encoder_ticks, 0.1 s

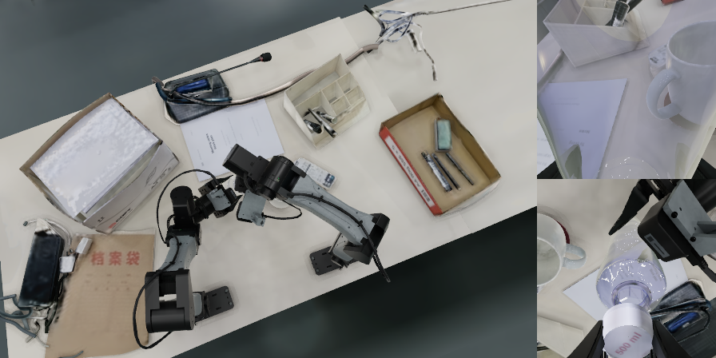R joints 40 90 102 -85 1 -111, 248 -29 276, 26 18 -95, 45 85 29, 29. L joints -16 87 28 28 50 42, 290 12 117, 32 -89 -34, -93 -23 -28, 58. Camera 3 11 1331, 22 -8 -97, -34 -94 0
2502,3066,3214,1086,2061,780,29,1864,3039,2365,2364,2614,2528,58

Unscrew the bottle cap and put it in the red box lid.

2499,3085,3244,1067,2050,763,0,1864,3039,2365,2364,2614,2528,38
